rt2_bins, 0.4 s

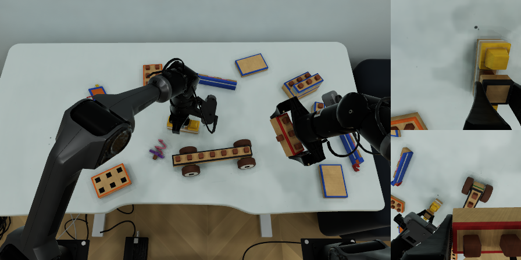R 269 -210 207, 20 30 -93, -85 -41 -32, 95. L 383 37 53, 1 0 -100, -98 18 -1, 31. Camera -3 6 854, 40 -1 -92, 0 -100 1

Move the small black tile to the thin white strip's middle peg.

0 128 128 128 128 128 128 116 128 128 128 128 128 128 255
